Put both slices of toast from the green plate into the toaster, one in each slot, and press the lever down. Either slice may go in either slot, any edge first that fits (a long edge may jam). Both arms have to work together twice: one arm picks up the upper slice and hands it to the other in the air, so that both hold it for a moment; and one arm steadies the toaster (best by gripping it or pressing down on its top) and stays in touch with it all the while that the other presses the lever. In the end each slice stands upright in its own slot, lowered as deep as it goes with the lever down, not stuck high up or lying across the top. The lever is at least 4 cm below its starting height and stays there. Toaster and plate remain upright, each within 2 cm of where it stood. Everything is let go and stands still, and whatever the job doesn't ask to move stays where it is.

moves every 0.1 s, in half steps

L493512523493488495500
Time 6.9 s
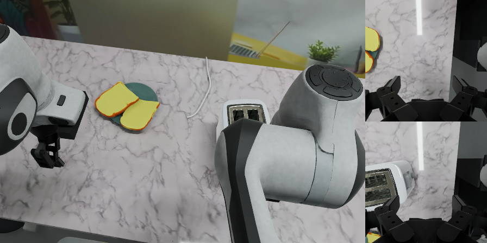C560 R548658304498600500485500401085e529572188 L437656321502600499486500401085e419573204

L487524548487474492500
L480536572480462487500
L479546590474456486500
L479552600469454484500
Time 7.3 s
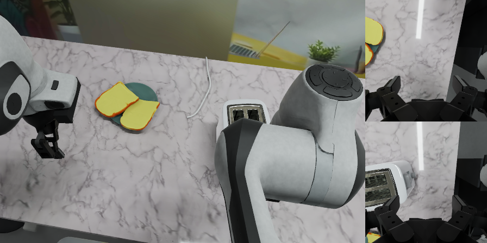C560 R548658304498600500485500401085e529572188 L434659328508599494501494400085e420568215

L481554606469452484500
L482552608469452484492
L481550606469452484492
L488536579476466489493
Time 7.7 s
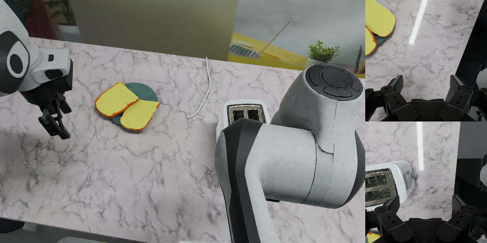C560 R548658304498600500485500401085e529572188 L431665340517597486520482404077e422564236

L487532575476468489492
L489530572476464487492
L494520555480470489492
L487526563478468489491
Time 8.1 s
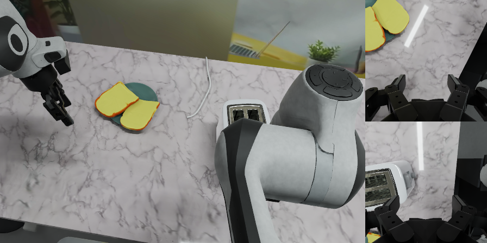C560 R548658304498600500485500401085e529572188 L428670351525595481535473410068e422565253

L486530571476464487491
L490524558478470489493
L488532567476470487492
L487536575474466486492
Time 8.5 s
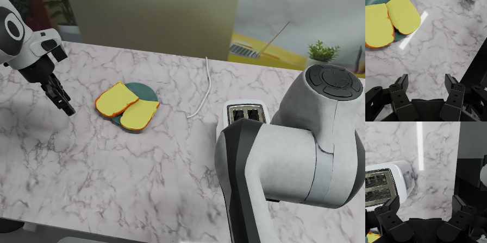C560 R548658304498600500485500401085e529572188 L426673360533592478546464419056e422568265

L491530560478472489492
L486534569478468489492
L487538575476464487492
L491528560480472487493
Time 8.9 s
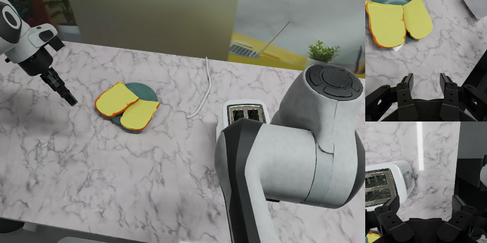C560 R548658304498600500485500401085e529572188 L423678369541588476556455430044e420573277

L486534567478470487491
L485538575476466485491
L489532562480472487492
L486538569478470487500
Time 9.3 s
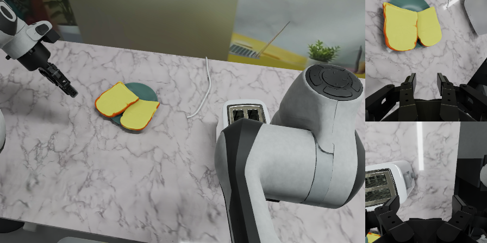C560 R548658304498600500485500401085e529572188 L421683378549584476562447443036e418579288

L487542575476466485500
L491534560480472489500
L487538563480472489500
L489536560480472487500
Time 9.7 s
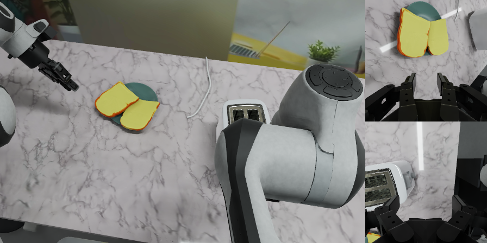C560 R548658304498600500485500401085e529572188 L418688386556579477567440457036e415587297

L490534558480472487500
L492526544484480490500
L496524539486482490500
L499518535486484490500
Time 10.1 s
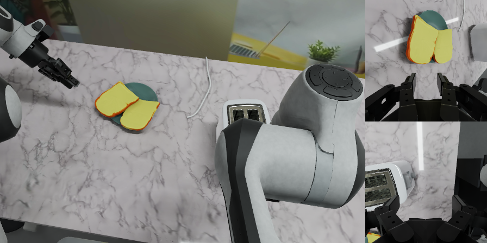C560 R548658304498600500485500401085e529572188 L417692392561576478569436466036e413593303

L501516532488484490500
L500514528489486492500
L500514526491488491500
L502514524491488491500
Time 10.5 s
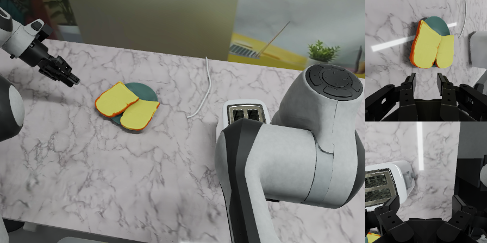C560 R548658304498600500485500401085e529572188 L416694396564575480570433473036e411598305

L502512524491488491500
L503512522491488491500
L503510518491490491500
L504506514493492493500
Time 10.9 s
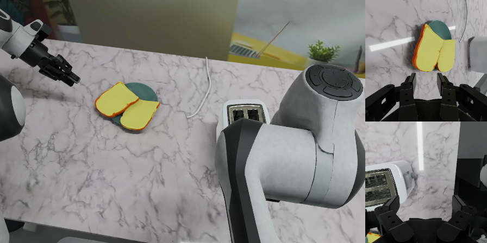C560 R548658304498600500485500401085e529572188 L415696398565573481570432477036e410600307

L506504511493496493500
L507500509495496493500
L507500507495496493500
L507500505495496493500
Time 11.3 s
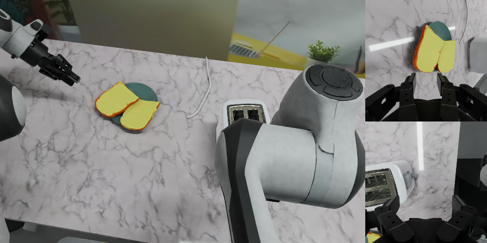C560 R548658304498600500485500401085e529572188 L415696398566573481570432478036e410601308

L507500505495496493500
L505502505495498495500
L503504506
L501502504
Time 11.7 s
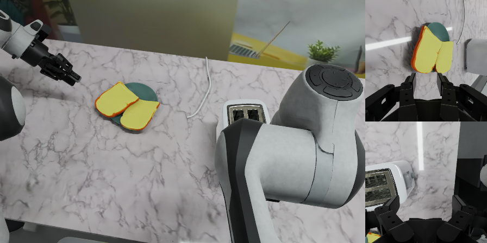C560 R548658304498600500485500401085e529572188 L416696399568571480568429480036e409602308

hold
hold
hold
hold
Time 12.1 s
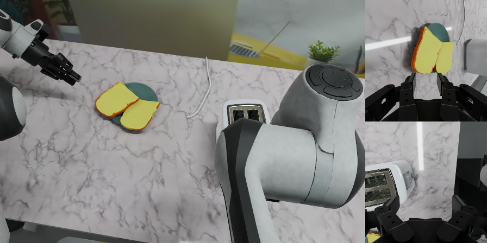C560 R548658304498600500485500401085e529572188 L416697399568571480568429480036e409604309

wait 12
L507528495496500488500
L515556494492500475500
L514558496492498475500
L512580502493500469500
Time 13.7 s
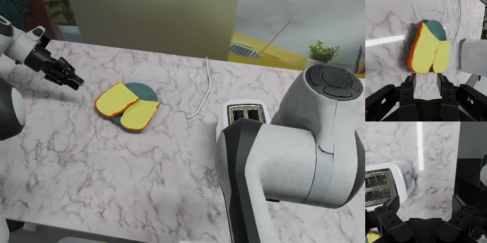C560 R548658304498600500485500401085e529572188 L418701397574564478562423485036e407607310

L509584509495502466500
L508570515498502470500
L507566517500502476500
L507558519503502479500
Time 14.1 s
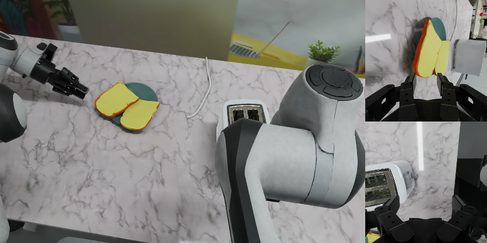C560 R548658304498600500485500401085e529572188 L420711396582552476551415490036e402617314

L507548517504504483500
L506540515504504485500
L504534516504504489500
L502532514507504491500
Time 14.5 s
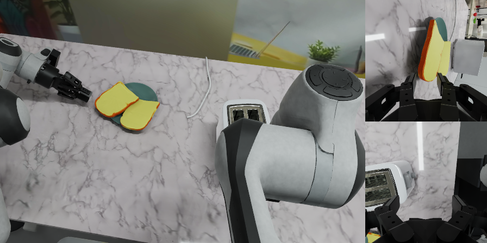C560 R548658304498600500485500401085e529572188 L421716396584548475547412491036e400624316

L502530512507502493500
L502528512507502493500
L503528510505502495500
L503530510505502495500
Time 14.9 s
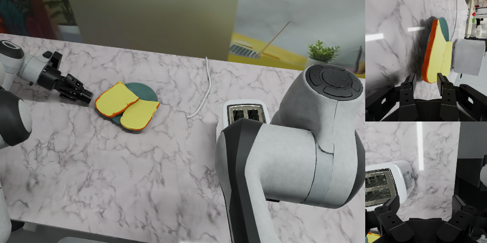C560 R548658304498600500485500401085e529572188 L422718396585547475546412491036e400626316

L502526512507502495500
L500522512507502495500
L498518512508502497500
L496516513508502497500
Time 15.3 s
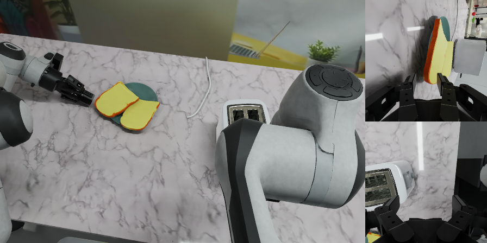C560 R548658304498600500485500401085e529572188 L423719396585546474545411491036e400627316

L496514513508502497500
L498514512508502497500
L498514510506500497500
L499512508
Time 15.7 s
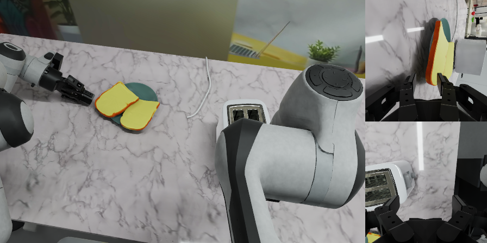C560 R548658304498600500485500401085e529572188 L422720397585546475545411488036e400629317

L499508504
hold
hold
L502494500
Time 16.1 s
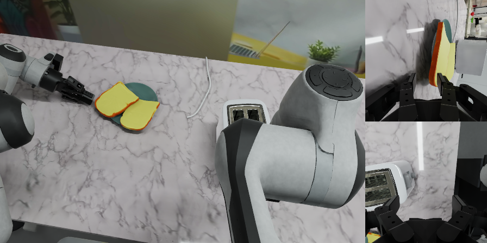C560 R548658304498600500485500401085e529572188 L422721398586546476544411488036e399631317

L502494500
L502496498
L502496498
L501496496
L501496496
L501496496
L501496496
L501496496
L501498496
L501498496
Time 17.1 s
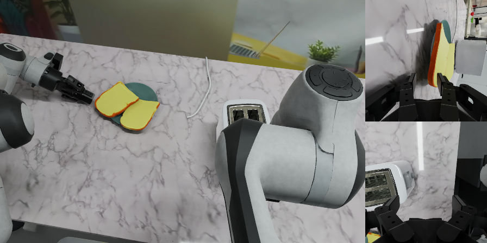C560 R548658304498600500485500401085e529572188 L422721398586546476544411487036e399630317

L501500496
hold
hold
hold
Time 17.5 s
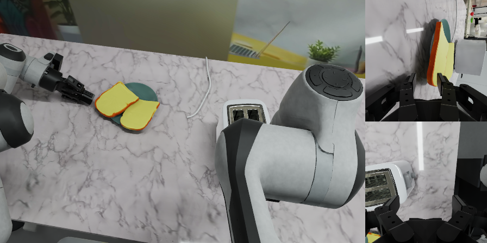C560 R548658304498600500485500401085e529572188 L422721397586545475544411488036e399630317

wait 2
L510502499
L521504495
L531504493
L539504492
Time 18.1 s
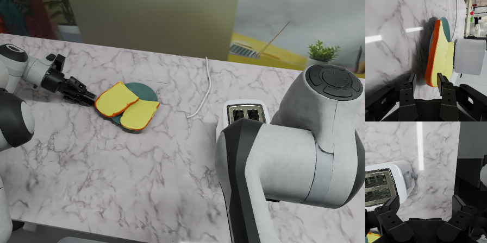C560 R548658304498600500485500401085e529572188 L425721396586545475544411489036e401628317

L542502494
L539502492
L531502493
L521502495
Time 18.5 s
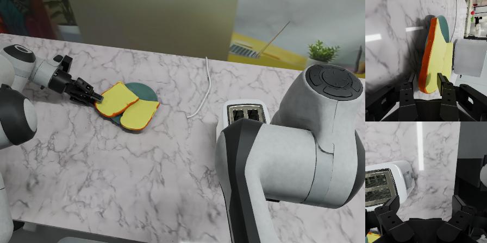C560 R548658304498600500485500401085e529572188 L431721395585545474544411490036e403625317

L512502498
L506502501
L503504504
L503504506
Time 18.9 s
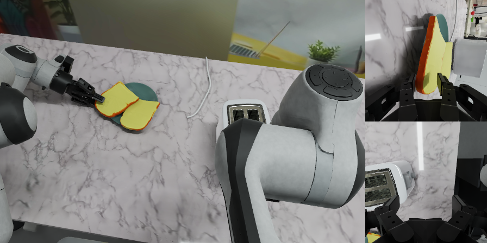C560 R548658304498600500485500401085e529572188 L431720394585545474544411490036e404623316

L503504506
L503504506
L501500506504500497492
L499496504502500498492
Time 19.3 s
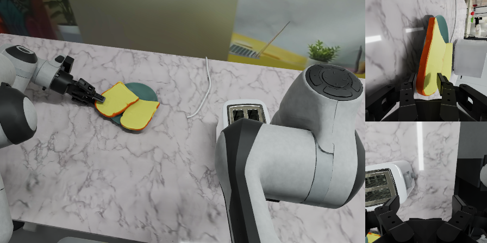C560 R548658304498600500485500401085e529572188 L432721394585546475544411489031e404623316

L496490503499500494485
L494486503499500490492
L494478503498500484484
L492474501495502481491
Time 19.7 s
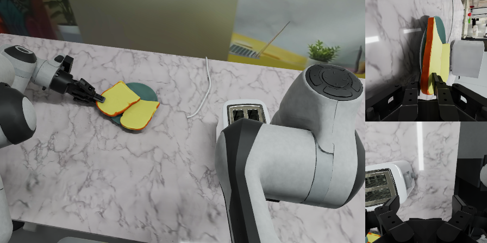C560 R548658304498600500485500401085e529572188 L433719394587542475541409489017e403623316

L490468503495502479481
L486474504493502481485
L489460506493502483487
L491444507494502485487
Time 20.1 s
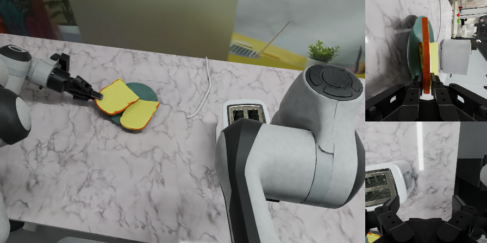C560 R548658304498600500485500401085e529572188 L432713394590535475533406490011e401623316

L491416509495500491488
L491388507493500495489
L493404505493500497489
L492432499494500499490
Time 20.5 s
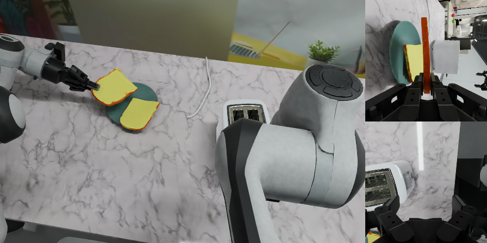C560 R548658304498600500485500401085e529572188 L432701396591533475531406489011e400620314

L495466495492500499490
L496490488491500497490
L496500488490500498490
L497500490491500497490
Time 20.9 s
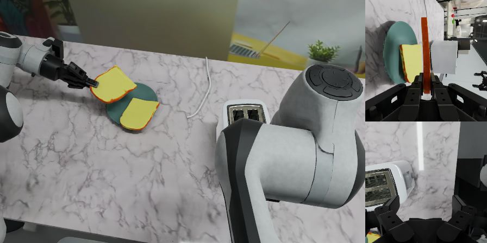C560 R548658304498600500485500401085e529572188 L432699395591533475531406490011e400617313

L495496495493500497490
L494496499
L494498501
L496500503
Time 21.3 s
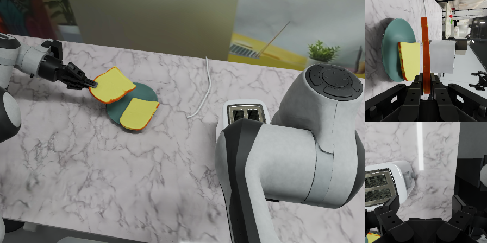C560 R548658304498600500485500401085e529572188 L431698394592531475530405492011e400617313

L499502504
L501504504
L501504504
L499504504
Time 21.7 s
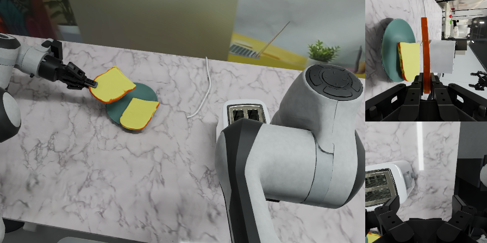C560 R548658304498600500485500401085e529572188 L431698395592531475530405492011e399618313

L498504502
hold
hold
hold
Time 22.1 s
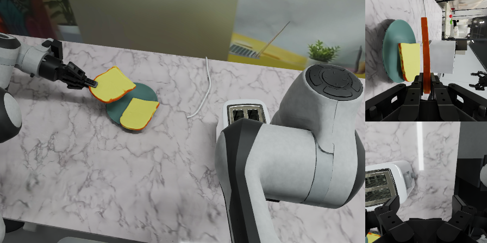C560 R548658304498600500485500401085e529572188 L431698395592531474529405492011e399618313

hold
hold
R498496510495508505500 L520482485501506494490
R495490521489514510500 L540462472502512488490
R493486531482520515500 L557448463504516483490
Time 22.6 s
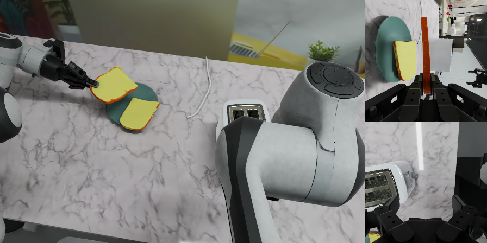C560 R548657305497600500481499402085e529572189 L434696393592527471526404492010e400618314

R495490531484516515500 L548456471506512487490
R496492539480518515500 L551454464508512487490
R496492541478520517500 L556452455509514482490
R494490543475524520500 L565444446509516478490
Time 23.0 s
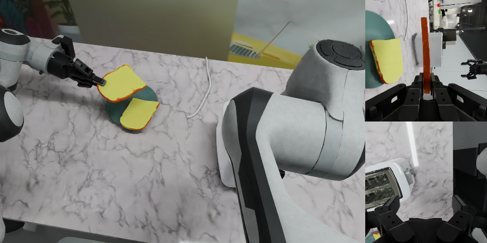C560 R547655309491599493473491404085e531568197 L441689390591520464517402490010e401617313

R497492537480518515500 L552458454510510484490
R500490540480518515500 L558460453510510484490
R498488541478520517500 L563456448509512482490
R496484543477524520500 L572450441511514478490
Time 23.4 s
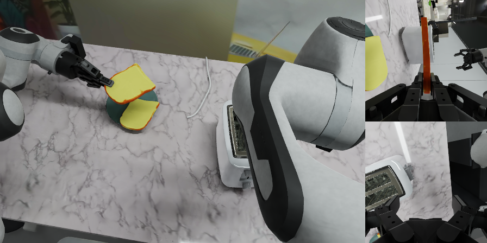C560 R546653313483598486465481408085e533566207 L449683385590513458508401487010e403614313

R499488536482518517500 L558462453509510482490
R500488540482518517491 L561462450509508480490
R498486541480520517491 L565460448509510478490
R497482545477524520491 L572454443509512476490
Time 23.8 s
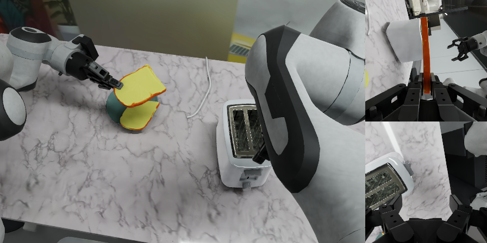C560 R546651317476595482460473412077e534564215 L457679380587507452499401484010e405612313

R500486538482518515500 L558464455507506481490
R500486542480518515493 L564464452507506481490
R499486545480520517493 L567462449509508476490
R497482547477522520493 L577456444508510473490
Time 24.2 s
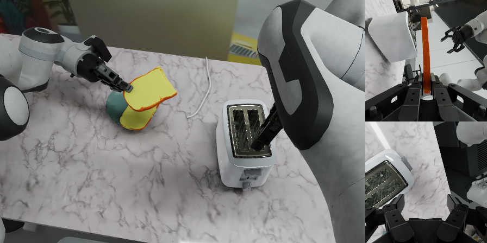C560 R545649322468592477454464419070e536564224 L465675374584501445490402483010e407610312

R500488538482516515500 L562464456507506479490
R500488542482518515493 L566464454507506479490
R497486545480520517493 L570462451507506477490
R495482547479522519493 L577456444506510473490
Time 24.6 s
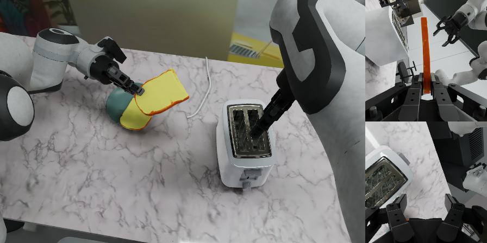C560 R544646327460588474449455427063e538564232 L474670368579494439479404482010e410609312

R500486538482516517500 L562464454505506479490
R500486542482518517494 L566464452507506479490
R496486543480520517494 L570462451507506477490
R493482548479522519494 L577456444506510473490
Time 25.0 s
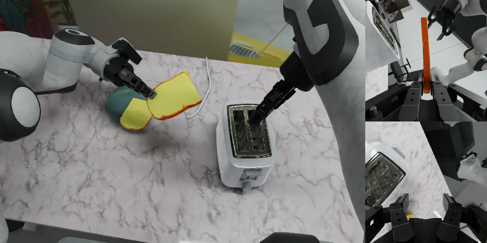C560 R543644332450582471446445437056e540566240 L484665362573487432467407482010e414609313

R496488539484516515500 L560466455505506477490
R496488541482516515493 L564464452505506477490
R494488541480520517493 L566462452506508475490
R491484546479522519493 L573458447506510471490
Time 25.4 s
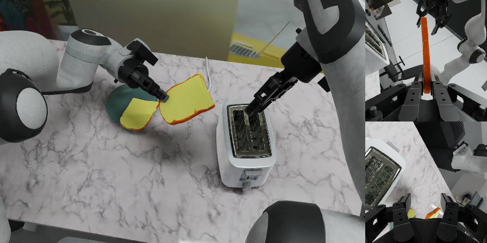C560 R542642337443576470444437447049e542567247 L493660356566482427457411483010e417609313

R497488537484516515500 L560466457505506477490
R492488544481520519500 L542480469502502484490
R485484551475526522500 L522490483500496490490
R488488542479522519500 L509494491499494492490
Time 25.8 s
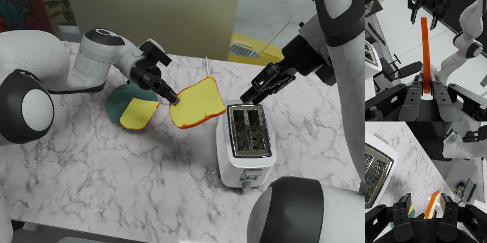C560 R540640342435570470444429457049e544569252 L499658352561480423451414484010e420608313

R488492544479520519500 L503494493499492492490
R486492543479520519500 L503494493499492492490
R484490541479520519500 L503496491499494494490
R490494530484514515500 L503496491
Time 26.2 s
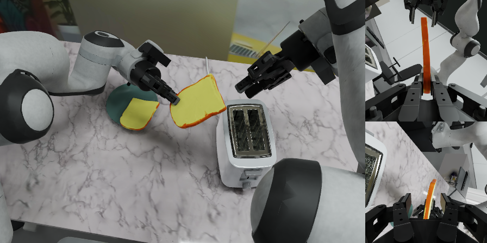C560 R537639347425561472446421471049e546572258 L499658352562477425449416484010e420608313

R494494525488512512500 L503496493
R493494523488512512500 L501494496
R491492522488512512500 L502496498
R491492522488512512500
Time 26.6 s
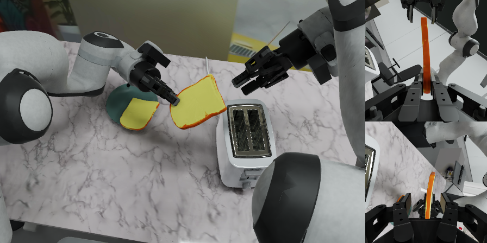C560 R535639350422556474448417478049e547573260 L499657351562477425448416483010e420607312

R491494522488512512500
R489496524488512512500 L503506504
R495498519490508512500 L503508504
R498498514493504509500 L505506503
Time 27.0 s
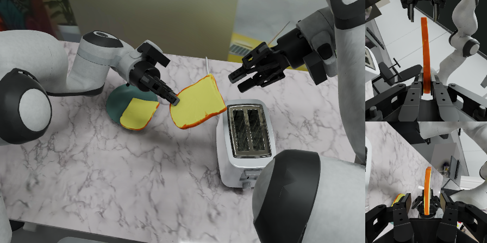C560 R533638352419553476450415484049e547574261 L499656351563477425449416483010e420606312

R501498510495502507500 L503506504
R503496510497502507500 L502504502
R503494508497502505500
R503494508497500505500
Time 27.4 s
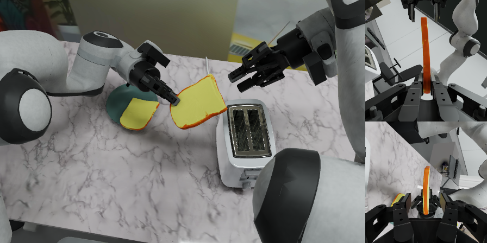C560 R533638352418552476451414485049e547574261 L499657351563478426449416483010e420606312

R503498508
R503500508
R501502506
hold
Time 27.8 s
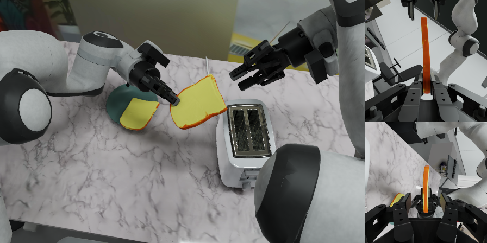C560 R534638353417550475452413486049e548575263 L499657351563478426449416483010e420606312

hold
hold
R497498496
R497498496
R497498496
R497498496
R497498496
R497498496
R497498496
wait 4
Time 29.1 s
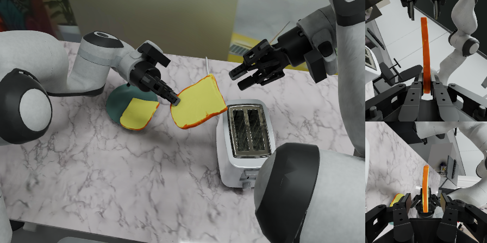C560 R534638353417550475452413486049e548575263 L499657352563477426449416483010e420607312

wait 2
R500502498
R500504498
R500504498
R500504498
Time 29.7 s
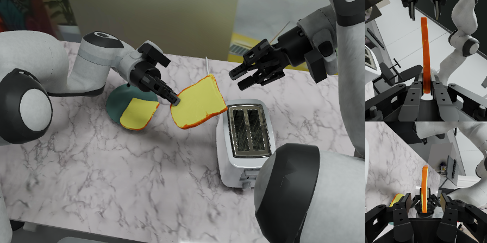C560 R534638353417550475452413486049e548575263 L499657352563477426449416483010e420607312

hold
hold
hold
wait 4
R482520499501502504500
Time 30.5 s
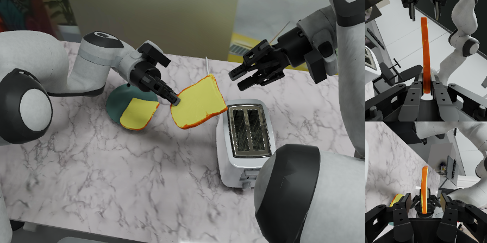C560 R533638353417550475452413486049e548575263 L499657352563477426449416483010e420607312

R461538498499502506500
R440548491499500506490
R425548485501500506490
R437534487503500506485
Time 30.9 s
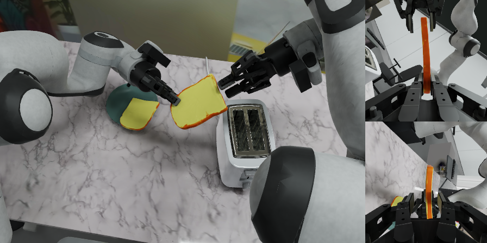C560 R526645352416548474453412488039e547574263 L499657352563477426449416483010e420607312

R454518489503500504494
R475502494505500503491
R490496500
R495494505505502503500
